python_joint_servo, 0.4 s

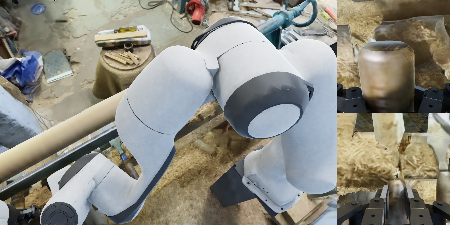R joints 40 31 30 -115 -57 137 64, 272 252 80, 37 0 -93, 2 -100 1, 17. L joints -31 -37 72 -168 59 138 127, 277 440 95, 0 0 -100, 11 99 0, 0. Camera 30 78 865, 37 -23 -90, -54 -84 -1
right.servo_j([0.696, 0.541, 0.531, -1.999, -0.991, 2.386, 1.114])
right.gripper.move(0.017)
left.servo_j([-0.540, -0.646, 1.253, -2.938, 1.027, 2.410, 2.218])
left.gripper.move(0.000)

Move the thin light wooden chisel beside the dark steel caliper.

right.servo_j([0.694, 0.539, 0.530, -2.006, -0.992, 2.390, 1.114])
right.gripper.move(0.000)
